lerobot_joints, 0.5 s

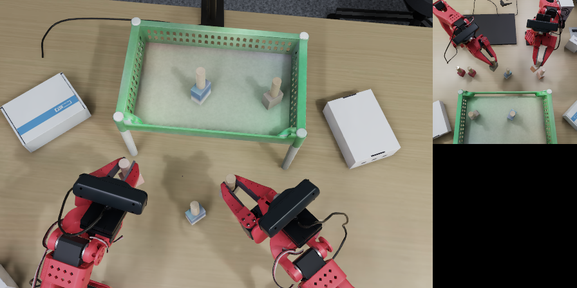R joints -43 -41 39 21 94, 187 -12 189, 70 64 -32, 68 -73 4, 14. L joints 14 -51 25 57 -92, 204 133 201, 83 -20 -51, 28 96 7, 15. Camera 4 7 831, 36 1 -93, 6 -100 2
{"right_j1.pos": -43.2, "right_j2.pos": -41.2, "right_j3.pos": 38.7, "right_j4.pos": 20.8, "right_j5.pos": 93.8, "right_grip.pos": 12, "left_j1.pos": 14.4, "left_j2.pos": -51.2, "left_j3.pos": 25.0, "left_j4.pos": 56.8, "left_j5.pos": -92.2, "left_grip.pos": 13}

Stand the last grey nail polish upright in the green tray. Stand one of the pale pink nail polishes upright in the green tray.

{"right_j1.pos": -31.2, "right_j2.pos": 5.6, "right_j3.pos": -24.8, "right_j4.pos": 36.3, "right_j5.pos": 93.6, "right_grip.pos": 0, "left_j1.pos": 13.0, "left_j2.pos": 6.9, "left_j3.pos": -45.9, "left_j4.pos": 66.5, "left_j5.pos": -92.3, "left_grip.pos": 0}
